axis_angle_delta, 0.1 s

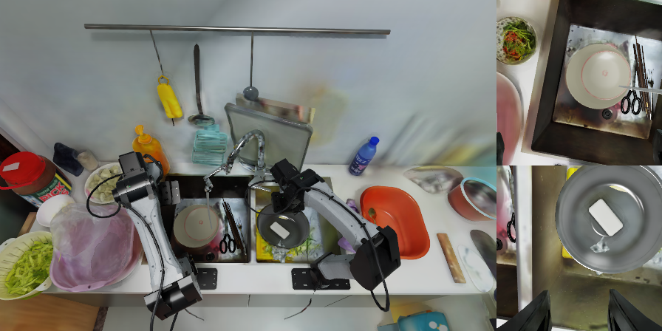R 206 -92 338, 15 12 -98, 10 -99 -11, 40. L 190 305 449, 39 8 -92, 21 -98 0, 98. Camera -185 41 1178, 56 -2 -83, 0 -100 2

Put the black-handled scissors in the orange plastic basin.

right position: 0.2 3.2 -1.6; rotation: -0.52 -0.35 -0.78 1.9; gripper: 4.0
left position: 0.0 0.0 0.0; gripper: 9.8
